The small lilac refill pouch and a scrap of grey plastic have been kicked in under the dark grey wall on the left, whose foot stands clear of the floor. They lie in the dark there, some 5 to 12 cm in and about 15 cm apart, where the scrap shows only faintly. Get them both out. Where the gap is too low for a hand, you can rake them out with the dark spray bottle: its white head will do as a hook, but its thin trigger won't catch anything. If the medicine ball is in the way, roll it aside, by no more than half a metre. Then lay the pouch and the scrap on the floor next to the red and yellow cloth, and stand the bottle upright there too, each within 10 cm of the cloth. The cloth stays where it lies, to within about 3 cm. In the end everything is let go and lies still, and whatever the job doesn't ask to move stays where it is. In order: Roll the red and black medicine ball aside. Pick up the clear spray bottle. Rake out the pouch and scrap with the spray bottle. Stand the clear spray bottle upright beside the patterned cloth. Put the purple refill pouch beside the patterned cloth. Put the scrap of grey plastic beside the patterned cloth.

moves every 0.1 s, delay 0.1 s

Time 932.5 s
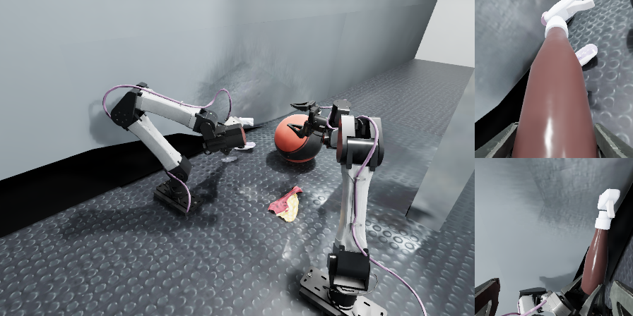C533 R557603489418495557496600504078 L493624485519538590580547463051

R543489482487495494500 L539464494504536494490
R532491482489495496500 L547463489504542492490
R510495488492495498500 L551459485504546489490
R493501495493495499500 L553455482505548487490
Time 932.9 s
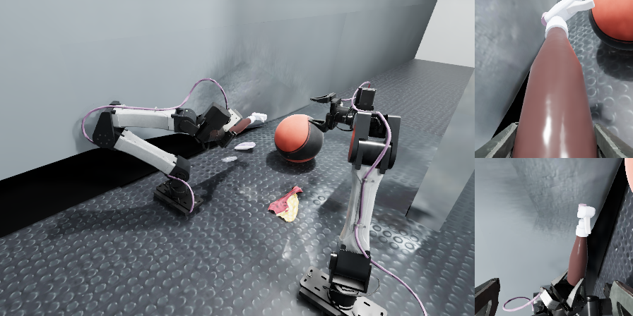C533 R574598487419506559504600495078 L497617485545538581567546442051

R485506499494495501500 L550452481505547485490
R485506502496496501500 L547448481505545483490
R490504501498497501500 L541446483506539482490
R496500500 L536442486507533481490
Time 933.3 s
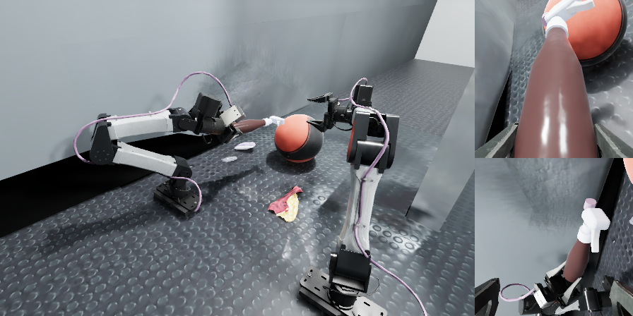C533 R570599487417510556505599490078 L505615485568540561545542421051

R500497500 L530441490508524481490
R501497499 L523443494509517482490
R501497499 L519446495510512483490
R500497499 L515449496510509483490
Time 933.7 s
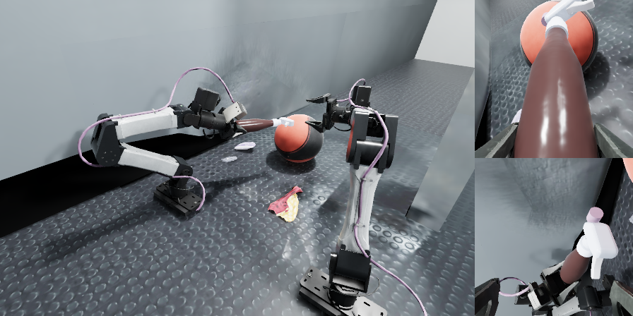C533 R570600488417510555504599489078 L510613484578540547532539414051

R500497499 L514451497510507483490
R500497499 L512451499509505484490
L512452500509504484490
L511452500509504484490
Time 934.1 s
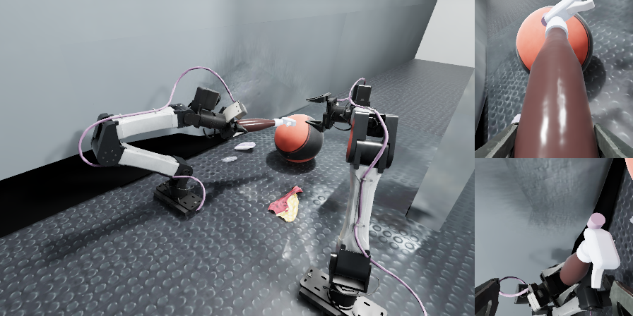C533 R570599488417510555505599490078 L511612484581539545530539413051

L510456500509504485490
L508465501508503488490
L506475501506501491490
L504482501505500493490
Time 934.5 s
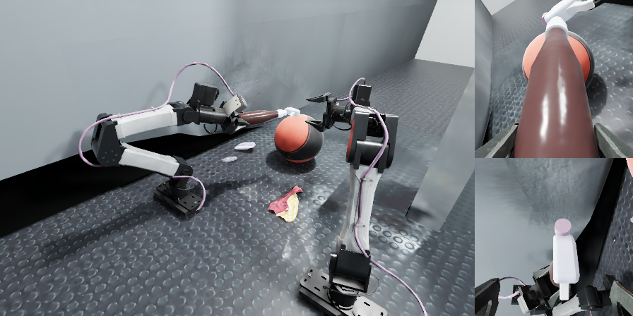C533 R570599488417509555504599490078 L513604483585530544530540413051

L502487501503500495490
L501493502502499497490
L500498501
hold
